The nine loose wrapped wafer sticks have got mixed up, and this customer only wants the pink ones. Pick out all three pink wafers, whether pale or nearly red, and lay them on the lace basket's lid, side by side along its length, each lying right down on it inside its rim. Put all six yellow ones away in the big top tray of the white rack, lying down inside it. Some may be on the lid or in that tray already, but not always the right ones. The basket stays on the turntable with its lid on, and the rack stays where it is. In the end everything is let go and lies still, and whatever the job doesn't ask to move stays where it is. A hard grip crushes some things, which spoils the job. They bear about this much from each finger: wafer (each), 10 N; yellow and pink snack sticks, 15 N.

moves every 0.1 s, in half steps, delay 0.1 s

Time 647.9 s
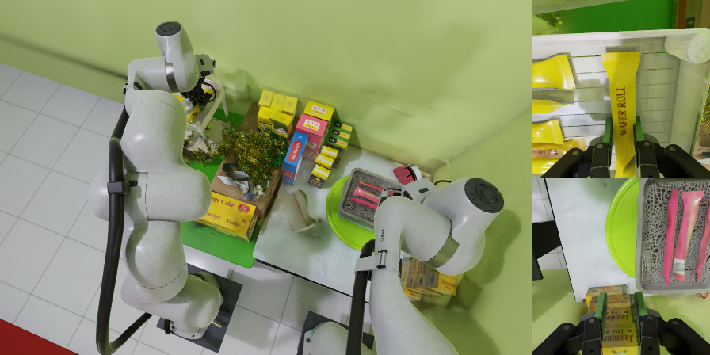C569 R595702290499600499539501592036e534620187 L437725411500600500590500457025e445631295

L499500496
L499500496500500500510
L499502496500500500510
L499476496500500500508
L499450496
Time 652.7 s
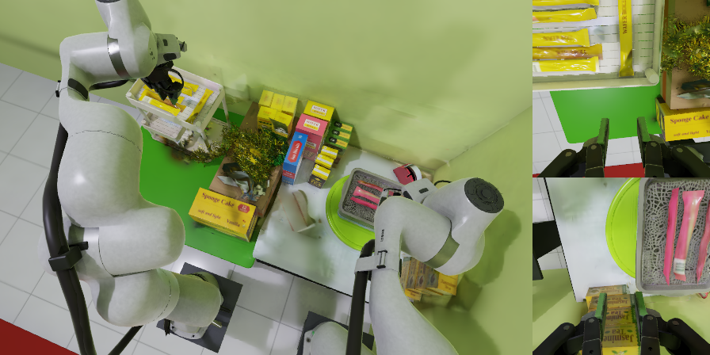C569 R595702289499600499539501592036e534620186 L424686390500600500590500457035e437619271

hold
hold
hold
hold
hold
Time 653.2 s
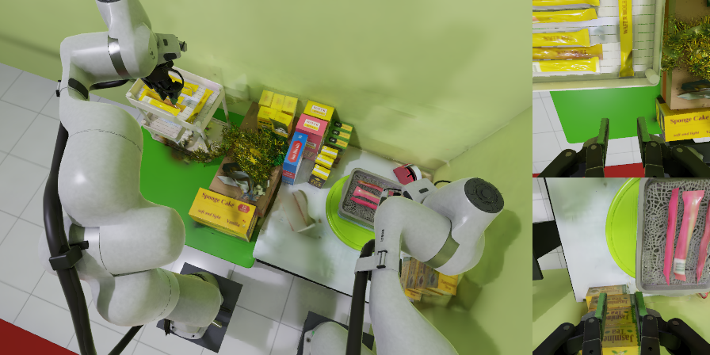C569 R595702289499600499539501592036e534620186 L424686390500600500590500457035e437619271

done
